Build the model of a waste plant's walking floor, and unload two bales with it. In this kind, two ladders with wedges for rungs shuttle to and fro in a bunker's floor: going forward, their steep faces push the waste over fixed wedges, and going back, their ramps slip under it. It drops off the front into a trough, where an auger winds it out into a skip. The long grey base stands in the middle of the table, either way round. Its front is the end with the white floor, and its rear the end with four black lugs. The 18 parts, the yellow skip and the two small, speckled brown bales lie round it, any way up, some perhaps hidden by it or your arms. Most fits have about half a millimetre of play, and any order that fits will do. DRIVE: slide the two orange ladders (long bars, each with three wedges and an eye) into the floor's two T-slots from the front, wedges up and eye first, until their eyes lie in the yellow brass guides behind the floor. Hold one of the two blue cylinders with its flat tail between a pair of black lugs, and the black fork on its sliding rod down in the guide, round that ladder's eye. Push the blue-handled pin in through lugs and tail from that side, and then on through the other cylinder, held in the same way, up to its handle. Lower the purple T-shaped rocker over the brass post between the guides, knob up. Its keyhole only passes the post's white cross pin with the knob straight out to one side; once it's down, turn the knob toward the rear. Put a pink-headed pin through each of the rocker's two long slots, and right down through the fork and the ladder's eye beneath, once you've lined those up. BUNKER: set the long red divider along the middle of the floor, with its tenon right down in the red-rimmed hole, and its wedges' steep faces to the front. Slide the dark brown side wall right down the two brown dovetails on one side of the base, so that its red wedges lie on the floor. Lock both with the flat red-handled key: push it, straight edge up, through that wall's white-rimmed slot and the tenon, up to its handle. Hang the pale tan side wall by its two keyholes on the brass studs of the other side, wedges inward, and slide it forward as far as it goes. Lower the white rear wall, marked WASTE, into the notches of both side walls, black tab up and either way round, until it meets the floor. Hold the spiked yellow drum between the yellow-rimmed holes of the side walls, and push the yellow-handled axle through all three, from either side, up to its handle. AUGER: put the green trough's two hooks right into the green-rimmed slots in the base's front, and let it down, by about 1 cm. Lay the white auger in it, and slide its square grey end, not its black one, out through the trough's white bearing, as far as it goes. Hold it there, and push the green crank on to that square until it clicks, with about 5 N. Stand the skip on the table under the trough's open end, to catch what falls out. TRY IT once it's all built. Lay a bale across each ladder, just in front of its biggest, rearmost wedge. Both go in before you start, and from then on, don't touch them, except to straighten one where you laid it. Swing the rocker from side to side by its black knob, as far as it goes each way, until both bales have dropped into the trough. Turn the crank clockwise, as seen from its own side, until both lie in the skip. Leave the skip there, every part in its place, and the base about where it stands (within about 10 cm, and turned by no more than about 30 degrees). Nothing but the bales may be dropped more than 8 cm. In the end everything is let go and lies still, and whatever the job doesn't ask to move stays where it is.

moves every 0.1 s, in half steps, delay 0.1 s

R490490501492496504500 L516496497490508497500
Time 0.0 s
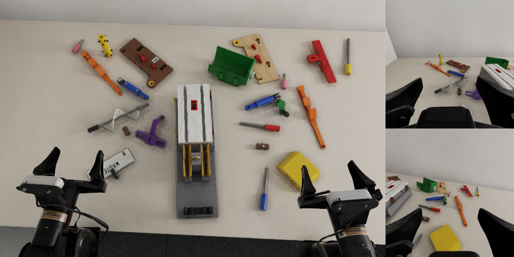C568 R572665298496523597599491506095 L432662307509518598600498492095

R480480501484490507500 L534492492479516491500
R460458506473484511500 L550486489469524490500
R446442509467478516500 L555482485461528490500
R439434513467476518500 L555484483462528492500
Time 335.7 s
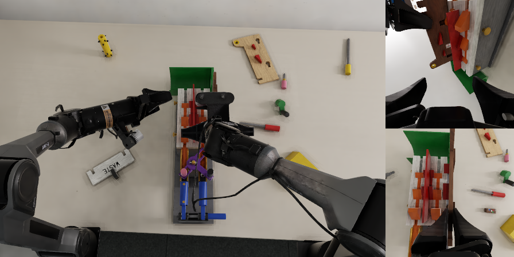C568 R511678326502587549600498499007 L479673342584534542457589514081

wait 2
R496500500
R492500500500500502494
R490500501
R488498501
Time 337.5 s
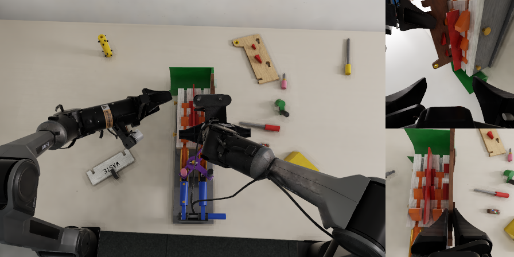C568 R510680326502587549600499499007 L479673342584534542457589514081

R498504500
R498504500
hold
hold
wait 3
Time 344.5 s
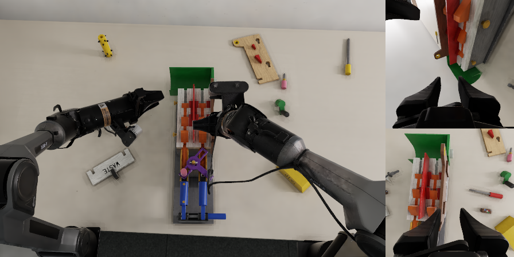C568 R516673327493591541600506504031 L476674345580536548457590504030

R558464533491476511500 L466500542486470493500
R566466535493468510500 L457500548483466491500
R570474532495460510500 L449500553481460489500
R551486521498470508500 L460498542487470491500
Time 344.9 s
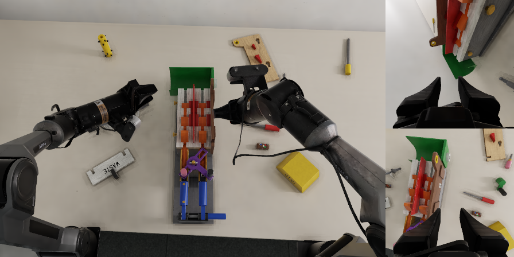C568 R526668332483593533598512517031 L470674351573538557461591489029

R547496518500466506500 L458500540487468491500
R553502519502464504500 L452500543485466489500
R565514521502456502500 L442500547481458485500
R565524519504452502500 L437502549481456483500
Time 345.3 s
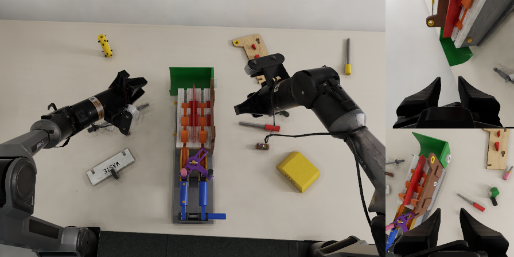C568 R535666335473592529592516537031 L463675356563540566469591475029

R561536515504452500500 L434504546481456483500
R559546513502452498500 L434504542481456481500
R556556507502452496500 L434506538481454481500
R554562503502452496500 L434508534481454479500
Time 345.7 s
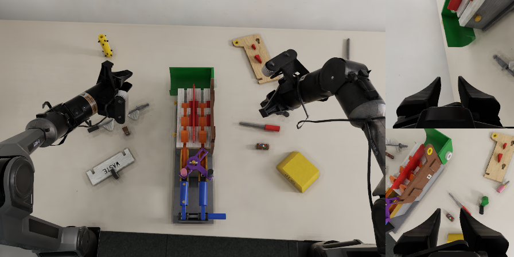C568 R545669338465591524578514561031 L454676362550543575484590459029

R552564499502454496500 L432508532481456479500
R550566495502454494500 L431506530483456479500
R546568494502454492500 L433508526483456479500
R542570490502454492500 L435510521483456477500
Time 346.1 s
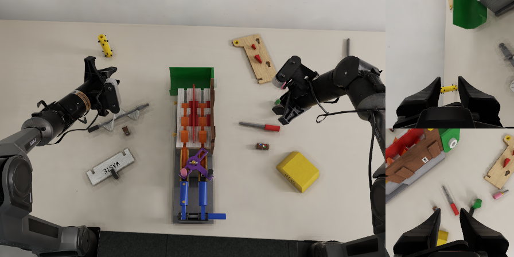C568 R553677339463591518559508580031 L443678366536547581505585448029

R538572490502454492500 L435510517483456477500
R536572490501456490500 L435510515485456477500
R532574492501456488500 L435512511485456477500
R530576494503458486500 L436510509487456475500
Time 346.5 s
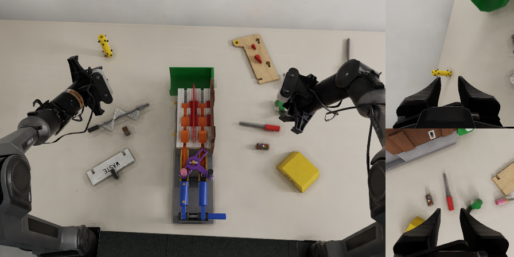C568 R558685338463592510536504593031 L433680368522552583527578444029

R520580497503468486500 L436512507487456475500
R508582500501476488500 L438510505487456475500
R502562498500488492500 L440512501487456475500
R502540496498494496500 L442514499487456473500
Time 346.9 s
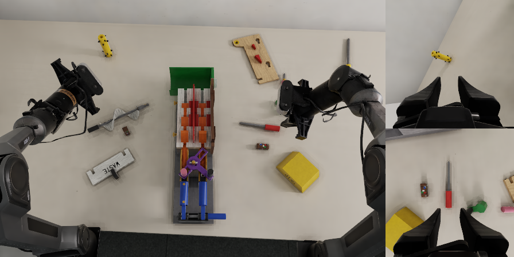C568 R561695339468594507518499598031 L424682368509556582550569447029

R504524494 L446514497489456473500
R504520492 L446512495489456473500
R504520492 L448514493491458474500
R504520492 L449514491491458472500
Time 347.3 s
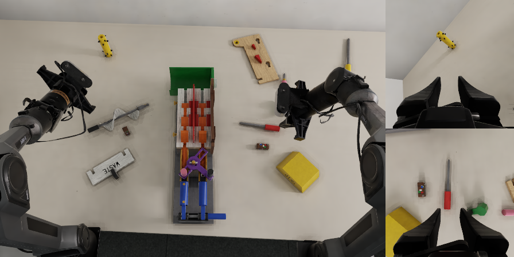C568 R561697339468595507516498599031 L415684366498562578570557457029

R502516494 L453514488491458472500
R502508498 L455514486491456472500
L457514484491458474500
L459514484491458474500
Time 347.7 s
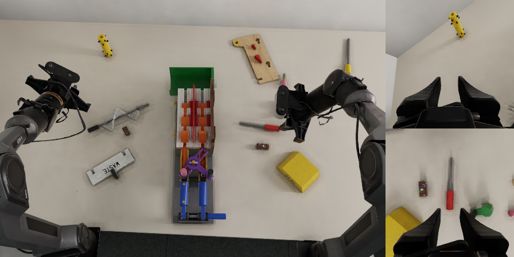C568 R561699338468595505516500599031 L408687363489568573586544472029

L461514482491456472500
L463512482493456472500
L467514480492458470500
L469514480492458470500
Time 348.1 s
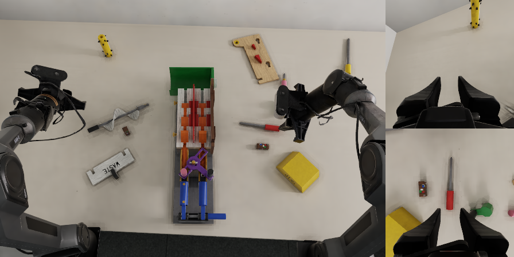C568 R561699338468595505516500599031 L402690359482573565595530492029

L473512479492458470500
L475512477493460472500
L479512477493462472500
L481512477493460474500
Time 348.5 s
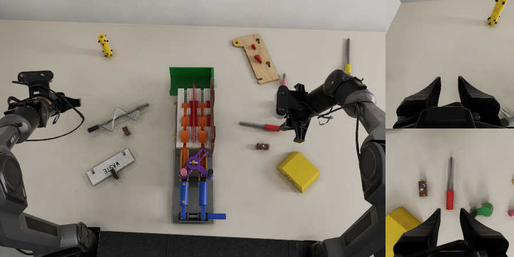C568 R561699338469595505516500599031 L398692355480580557598514514029

L483510477495460472500
L485510477495458472500
L489510477495460472500
L493508478495458472500
